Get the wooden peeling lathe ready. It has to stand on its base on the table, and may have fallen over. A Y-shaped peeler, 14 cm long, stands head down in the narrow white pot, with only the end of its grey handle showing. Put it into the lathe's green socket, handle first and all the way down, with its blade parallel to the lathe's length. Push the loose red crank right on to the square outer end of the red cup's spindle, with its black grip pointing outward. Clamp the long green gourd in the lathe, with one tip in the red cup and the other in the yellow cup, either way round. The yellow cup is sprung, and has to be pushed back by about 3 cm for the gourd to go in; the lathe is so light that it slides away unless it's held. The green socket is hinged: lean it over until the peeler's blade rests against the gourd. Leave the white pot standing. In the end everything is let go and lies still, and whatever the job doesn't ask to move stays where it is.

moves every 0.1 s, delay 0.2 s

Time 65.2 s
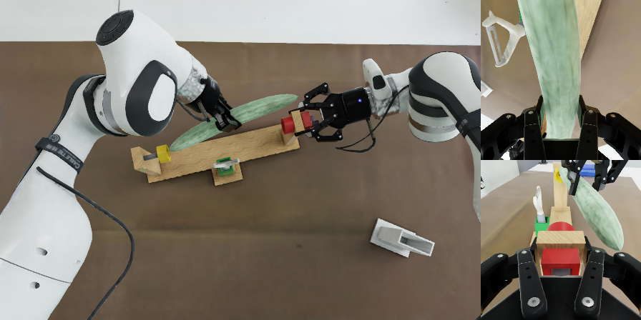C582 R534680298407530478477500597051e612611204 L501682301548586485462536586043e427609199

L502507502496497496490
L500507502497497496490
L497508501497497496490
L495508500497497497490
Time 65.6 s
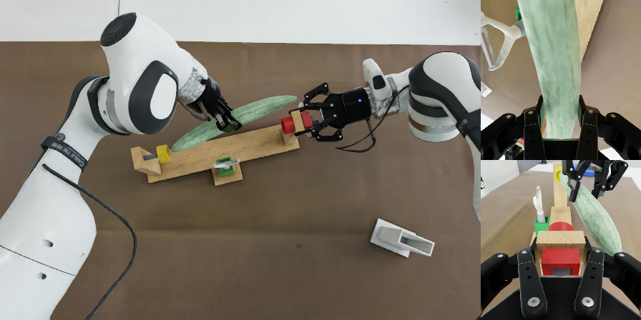C582 R534680298407530478477500597051e612611204 L501684301549586484462537585043e427610200

L494507499498498497490
L496506498498498497490
L498505498498498496490e492498501
L500504498498498496490e493498501
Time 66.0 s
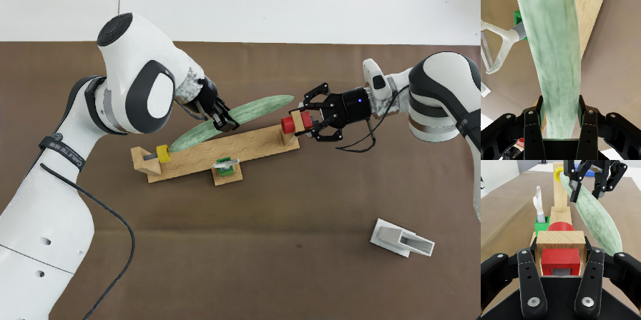C582 R534680298407530478477500597051e612611204 L499685301549586484461538584043e426610200

L501503498499498496490
L501503499499498497490
L501503499
L502502499
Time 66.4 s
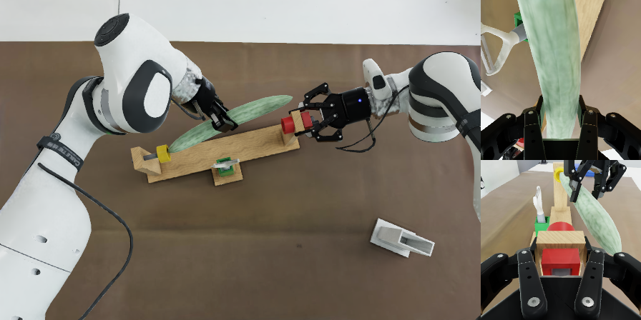C582 R534680298407530478477500597051e612611204 L499685301550585483461539583043e425610201

hold
hold
hold
L500498499
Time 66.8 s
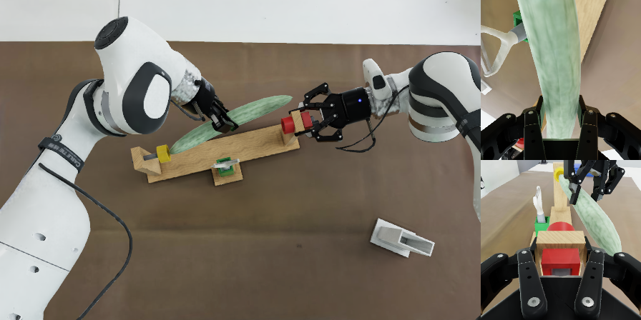C582 R534680298407530478477500597051e612610204 L499687301551584483461540583043e425610201

L499498499
L499498500
hold
hold
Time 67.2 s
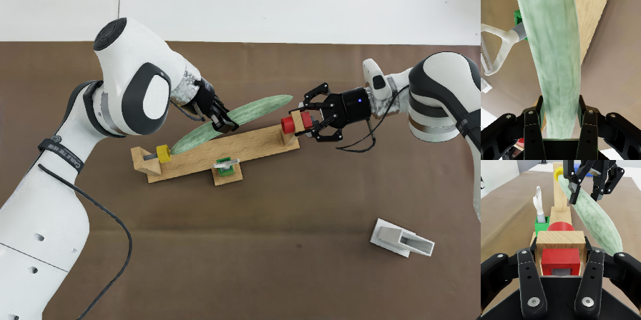C582 R534680298407530478477500597051e612610204 L499686301552584483461541583043e424610201

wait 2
L498501500
L497501500
L494501499
L492501499
L489500497
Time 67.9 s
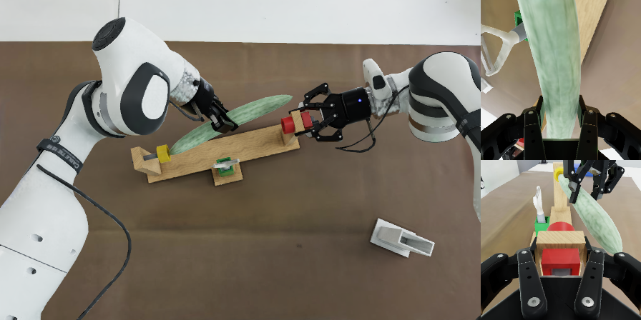C582 R534680298407530478477500597051e612610204 L499686301552584483461541583043e424610200

R500500500 L487499496
L490499496
R501500500 L491499496
L491500496501501501490
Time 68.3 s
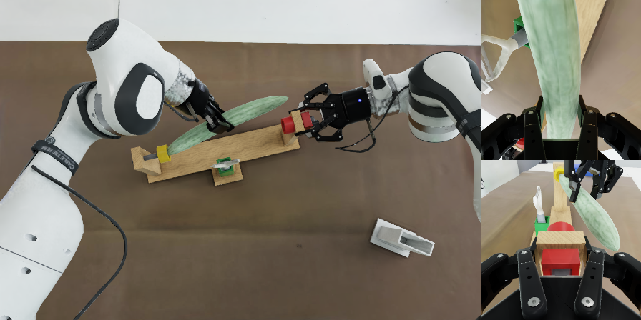C582 R534680298407530478477499597051e612610204 L496686301552584483461541583043e423609200

L489500496
L488501496500502501490
L486501496
L485502496
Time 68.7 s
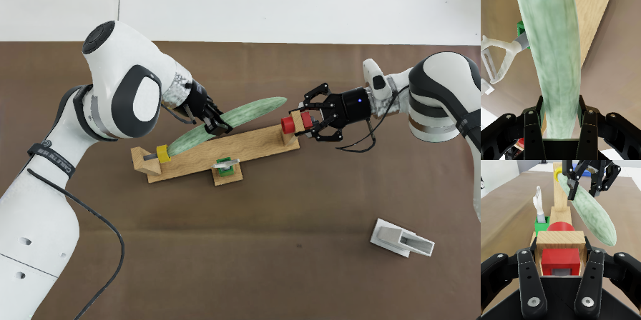C582 R534680298407530478477499597051e612610204 L495686299553583483462541583043e423607199

L486503497
L487503498
L488503498
L489503498
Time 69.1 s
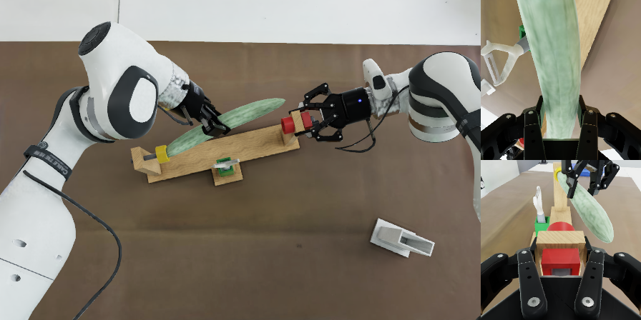C582 R534680298407530478477499597051e612610204 L494685299553583483462541583043e422606198

L489503498
L490502499
L492502499
L494502500
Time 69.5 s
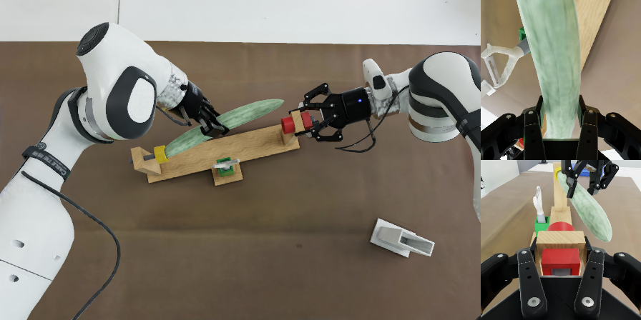C582 R534680298407530478477499597051e612610204 L493686298553583483462541583043e422606198

L495501500
L496501501
L497501501
L497501502
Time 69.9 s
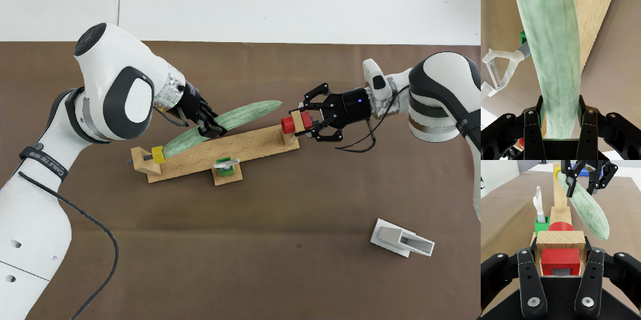C582 R534680298407530478477499597051e612610204 L492686298553583482462542583043e421605198

L498501502
L498501502
L498501502
L499501502
L499501502
L499501502
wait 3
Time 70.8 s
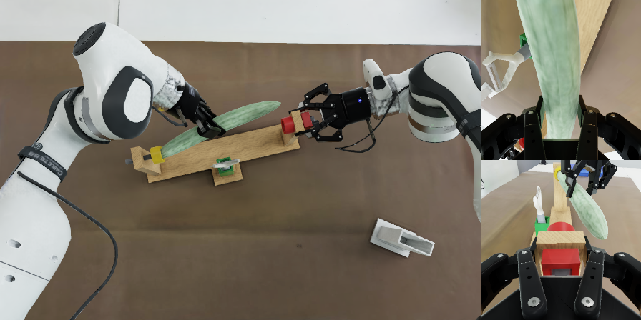C582 R534680298407530478477499597051e612610204 L492686298552583482463541583043e421605198

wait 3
R502500501 L500500501501501500490
R503500501 L499500500
R503500501 L497500498500503500490
R504500501 L495501496500504500490
R504500501 L492501493500505500490
R504500501 L490501492500505500490
R504500501 L488501491499506500490
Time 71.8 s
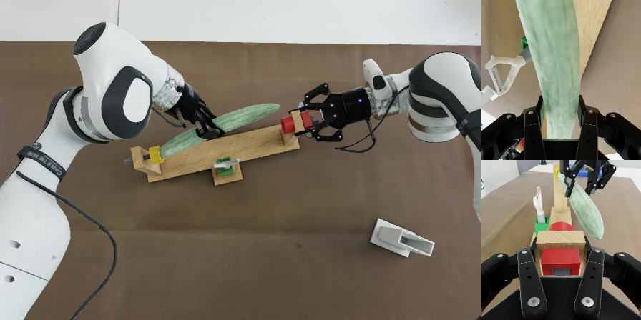C582 R534680298407530478477500597051e612610204 L491686297551584480465541584043e421605198

R504500501 L487501489499506500490
R504500501 L490501490498506500490
R504500501 L493501490497506500490
R504500501 L496501490497506500490
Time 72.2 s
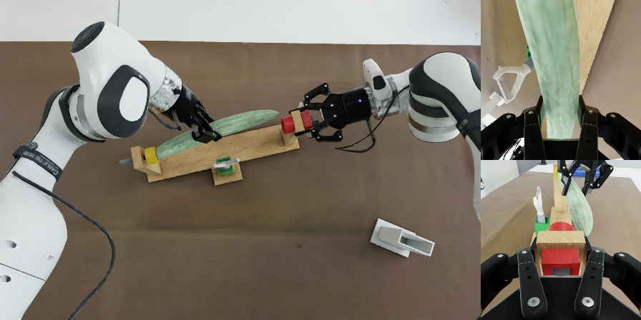C582 R534680298407530478477500597051e612610204 L489686295551583477469542585043e421605198

R504500501 L498501491496506499490
R504500501 L500501492495505499490
R504500501 L502501492494505499490
R504500501 L503502494494504499490
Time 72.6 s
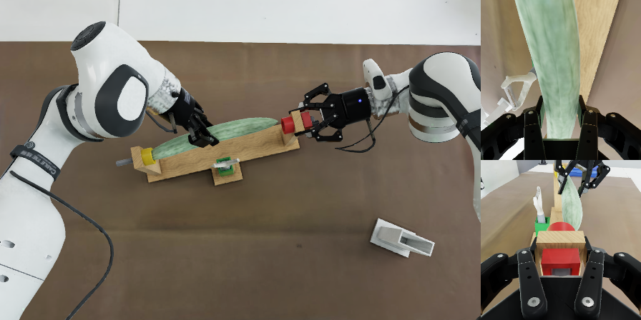C582 R534680298407530478477499597051e612610204 L488686291549583473475543587043e420605198

R505500502 L504502496494503499490
R505500502 L505502498495502500490
R505500502 L506502500496501500490
R505500502 L506502501497501500490
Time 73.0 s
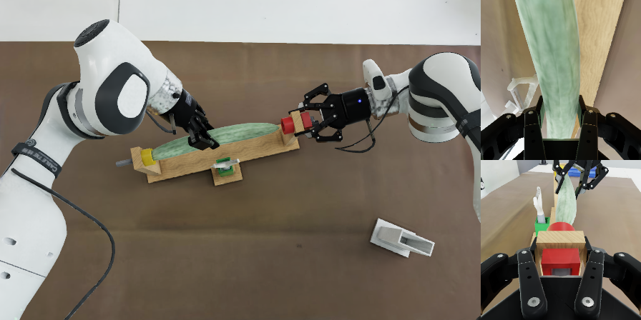C582 R534680298407530478477499597051e612610204 L489686289549582469479546587043e420606199

R505500502 L505502501497500500490
R505500502 L504502501497500500490
R505500502 L504502502497499500490
R505500502 L504502502497499500490
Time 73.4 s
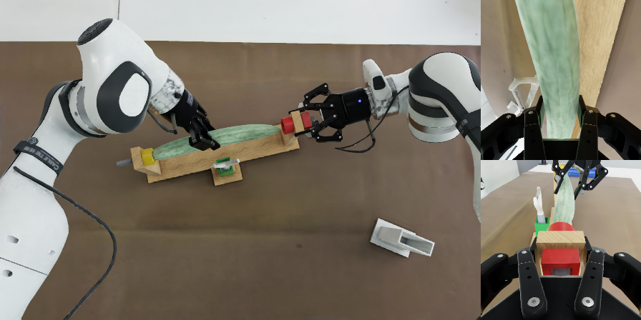C582 R534680298407530478477499597051e612610204 L489686289548581467481546587043e421607199

R505500502 L504502502497499500490
R505500502 L504502502497499500490
R505500502 L504502502497499500490
R505500502 L504502502497499500490
R505500502 L504502502497499500490
R505500502 L504502502497499500490
R505500502 L504502502497499500490
R505500502 L504502502497499500490
R505500502 L504502502497499500490
R505500502 L505502502497499500490
R504500502 L505502504496499500490
R504500502 L506502505495498500490
R503500501 L509502505494498499490
R501500501 L511502506494497499490
L514502507493497499490
R500500501 L515502507493498499490
L515502507494498499490
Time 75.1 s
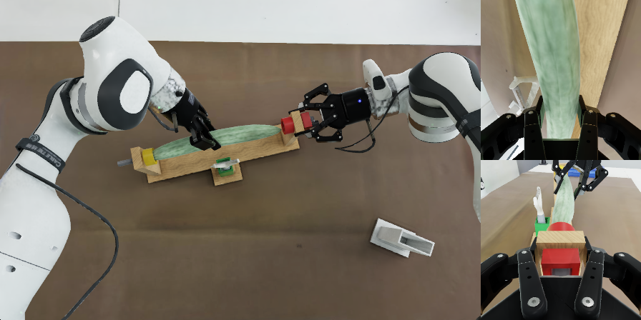C582 R534680298407530478477499597051e612610204 L490686289548580465481548586043e421609201

L516502507494498499490
L516502507495498499490
L514502507496497499490
L512502507497497499490
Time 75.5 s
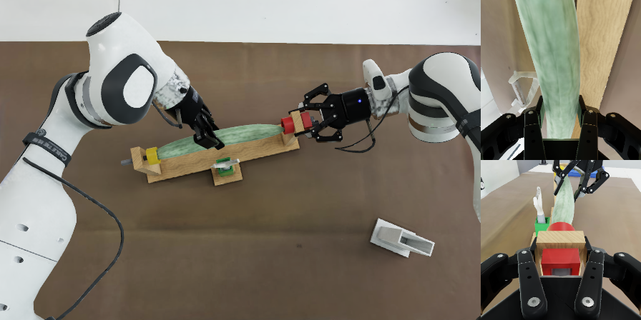C582 R534680298407530478477499597051e612610204 L492686289549579462482551584043e422612203

L510501506497497499490
L509501506497498499490
L509501506497498499490
L509501506497498499490
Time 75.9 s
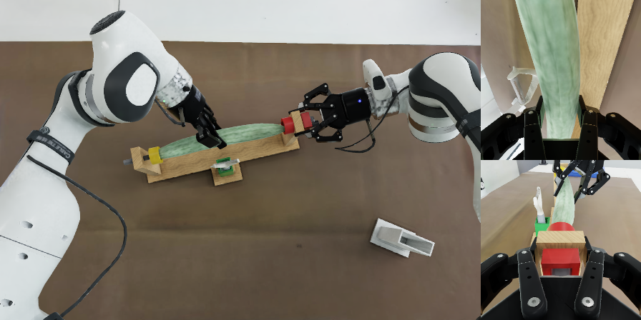C582 R534680298407530478477499597051e612610204 L493686289549578462481552583043e422614204

L508501506498498499490
L507501505
L505501504
L504501504
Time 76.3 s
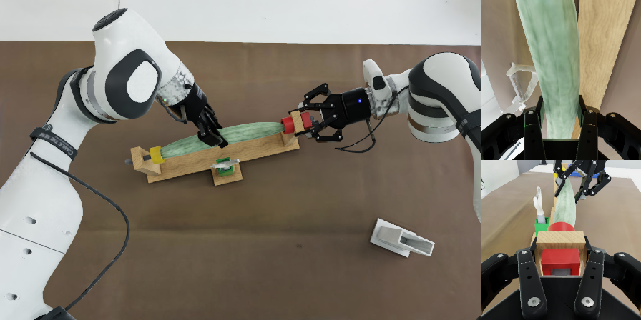C582 R534680298407530478477499597051e612610204 L494686290549577460481554582043e422616205

L503502503
L502502503
L502502503
L502502503
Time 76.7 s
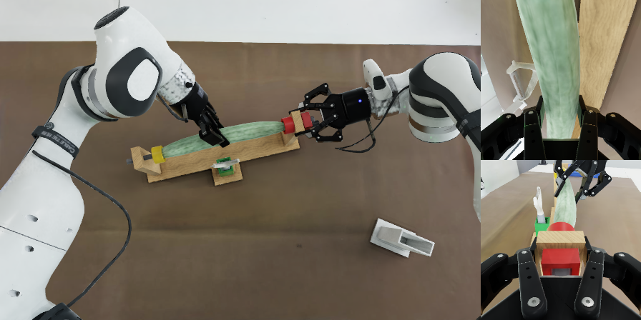C582 R534680298407530478477499597051e612610204 L495686290550577460481555581043e423617206

L502502503
L502502503
L502502502
L502502502
L502502502
L501502502
R498500499 L501502501
R498500499 L501502501
R498500499 L501502501
R498500499 L501502501
R498500499 L501502501
R498500499 L501502501
R498500499 L501502501
R498500499 L501502501
R498500499500499500521 L501502501500499500519
R498500499500499500521 L501502501500499500519
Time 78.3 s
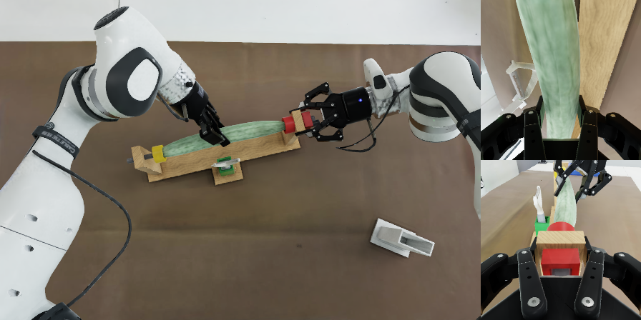C582 R535680299407530478477499597051e612610204 L495686291550577460481555582043e422617206

R498500499500499500521 L501502501500499500519
R498500499500500500515 L501501499500499500514
R498501500 L501496494
R498501500 L501494494
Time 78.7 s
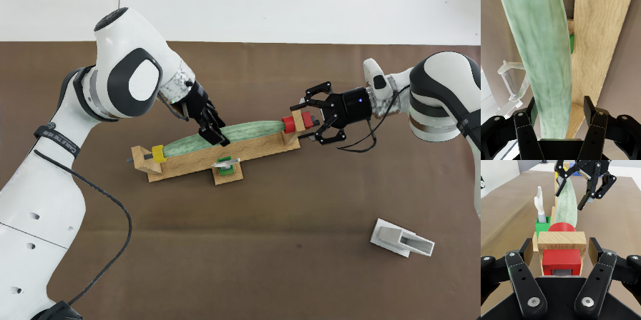C582 R535679298407530478476499597071e612610204 L495688292550577462480554582061e422618206

R498501500 L501494494
L501494494
L501494494
L501495494
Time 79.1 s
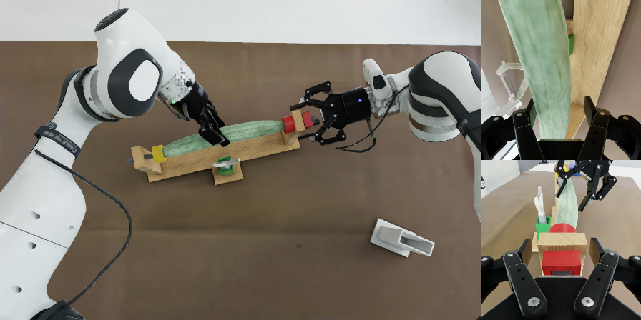C582 R534679298407530478476499597072e612610204 L495688292550577462480554582062e422618206

L501495494
L501495494
R500498501 L499491496
R500495501 L496489498
R500486501 L489480504
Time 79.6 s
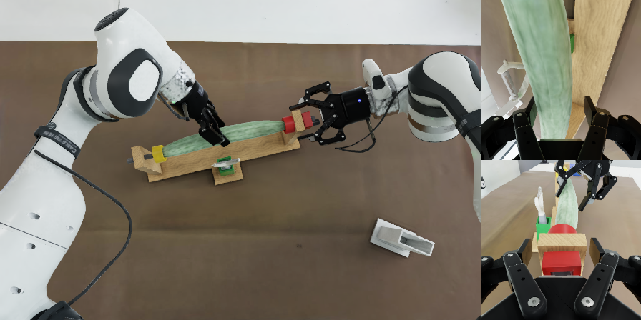C582 R534679298407530477476499597072e612610204 L495688292550577462480554582062e422618206

R500476501 L481473508
R499466500499502499500 L469467508501502502500
R498458497498502499500 L459464506504502505500
R495460492496505498500 L453468499506503508505
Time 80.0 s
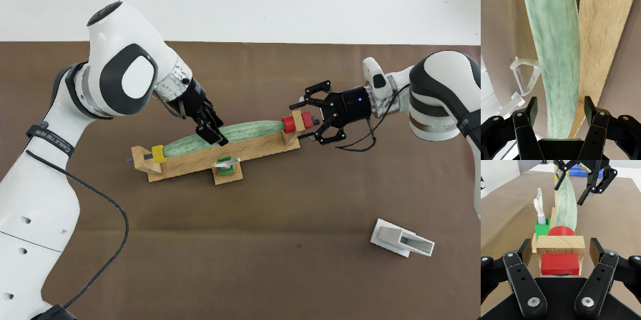C582 R534679298407530478476499597072e612610204 L494684292550577462480554582062e422617206

R492466488494507497500 L452471490508503510505
R490474484493509496500 L453476483508504510505
R486482480491512495500 L452480478508505510500
R484486477490514494500 L451483477509505510500
